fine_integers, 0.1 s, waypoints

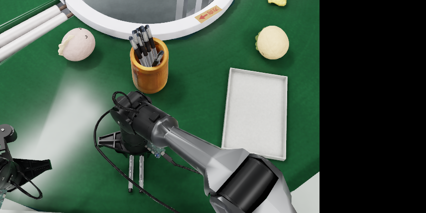R 302 30 25, -1 -1 -100, -1 100 -1, 45. L 227 286 76, 23 12 -97, -30 95 5, 9. Camera 7 -9 850, 45 -1 -89, 0 -100 2
30226,3036,2515,100,-31279,105,4528,22678,28619,7584,-4236,28608,1252,890

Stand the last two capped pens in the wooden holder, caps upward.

30519,3284,1574,79,-31458,-131,4638,22631,28624,7560,-4043,28551,1266,900
